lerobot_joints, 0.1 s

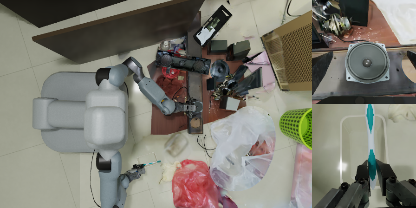R joints -62 4 -54 105 65 17 17, 169 -399 101, 46 15 -87, 32 -95 1, 12. L joints 49 -74 17 -88 -47 23 -47, 562 46 185, 79 -2 -61, -2 -100 1, 101. Camera 203 107 2017, 3 -2 -100, 100 1 3
{"right_j1.pos": -62.1, "right_j2.pos": 3.6, "right_j3.pos": -53.8, "right_j4.pos": 104.8, "right_j5.pos": 64.5, "right_j6.pos": 17.4, "right_j7.pos": 16.8, "right_grip.pos": 12, "left_j1.pos": 49.4, "left_j2.pos": -73.7, "left_j3.pos": 16.6, "left_j4.pos": -88.3, "left_j5.pos": -47.2, "left_j6.pos": 22.6, "left_j7.pos": -47.2, "left_grip.pos": 100}

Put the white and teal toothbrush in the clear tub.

{"right_j1.pos": -62.2, "right_j2.pos": 3.6, "right_j3.pos": -53.8, "right_j4.pos": 104.6, "right_j5.pos": 64.6, "right_j6.pos": 17.6, "right_j7.pos": 16.7, "right_grip.pos": 0, "left_j1.pos": 48.6, "left_j2.pos": -73.1, "left_j3.pos": 17.6, "left_j4.pos": -88.2, "left_j5.pos": -47.9, "left_j6.pos": 22.1, "left_j7.pos": -47.6, "left_grip.pos": 100}
